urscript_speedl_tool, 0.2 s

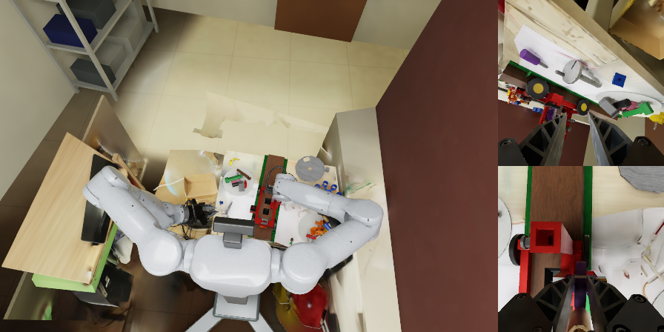R 167 1255 528, 6 96 27, 98 0 -21, 11. L -127 1266 461, 79 54 29, -48 25 84, 23. Camera 1355, 2 88 48, 100 -2 0

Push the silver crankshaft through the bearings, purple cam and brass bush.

speedl(in_tool([0.000, 0.000, 0.000, 0.00, 0.00, 0.00]), a=5) # right
rq_move(255) # right
speedl(in_tool([0.001, 0.008, 0.005, 0.52, 0.08, 0.49]), a=5) # left
rq_move(188) # left
